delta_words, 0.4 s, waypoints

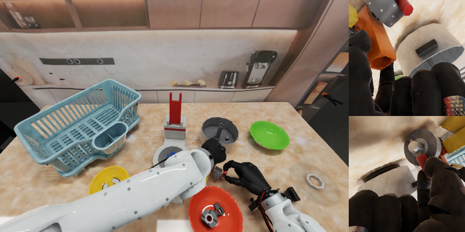R 185 553 237, -90 38 22, -20 9 -98, 9, tips 3 -142 180, -3 -157 180, -10 -141 106, 3 -138 95, 18 -131 88. L 147 537 265, 20 97 -11, 54 -2 84, 25, tips -4 135 182, -2 172 178, -14 141 92, 4 140 85, 17 139 82. Camera 615, 0 71 70, 100 0 0

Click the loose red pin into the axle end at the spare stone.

R down 9 tipaway 0 close 9t500500500i500500500l500500500 L left 1 down 2 near 1 tipaway 0 close 19t500500500i500500500m500500500
